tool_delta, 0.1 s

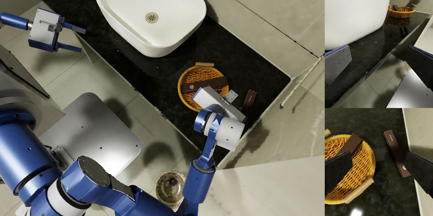R 231 687 256, 47 77 44, 70 -2 -71, 83. L -343 738 551, 91 42 -5, -5 0 -100, 86. Base. Camera 820, 0 95 32, 100 0 0

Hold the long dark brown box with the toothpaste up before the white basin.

R530516530499519499501 L500500500500500500500 B500500500
